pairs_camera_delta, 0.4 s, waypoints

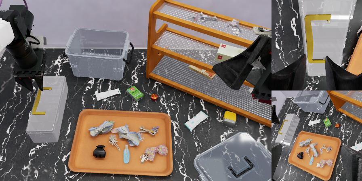R 202 -41 527, -42 -53 73, 82 11 56, 92. L -310 -11 803, 1 49 87, 100 -3 0, 28. Camera 734, 0 -65 -76

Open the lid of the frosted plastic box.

R: position x=+0 y=+0 z=+0 | L: position x=-7 y=+9 z=+11 rotation rx=-0.4 ry=-0.6 rz=+0.7 grip=-1
